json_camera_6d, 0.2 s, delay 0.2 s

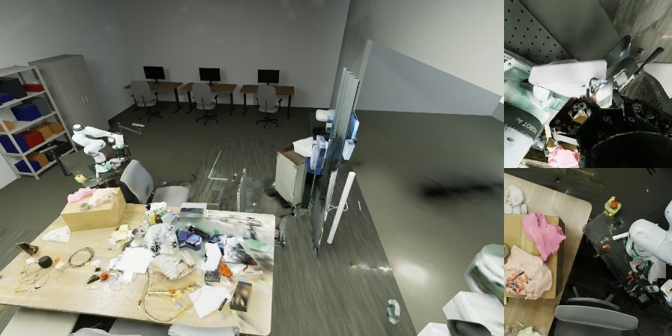R -1694 -110 3087, -6 93 37, 99 1 14, 58. Camera 1971, 0 -82 -57
{"arm": {"position": [-1.694, -0.110, 3.087], "rotation": [-0.122, -0.379, 0.917, 0.991, 0.008, 0.135], "gripper": 0.058}}

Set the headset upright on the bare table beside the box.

{"arm": {"position": [-1.689, -0.109, 3.086], "rotation": [-0.146, -0.374, 0.916, 0.988, -0.015, 0.151], "gripper": 0.058}}
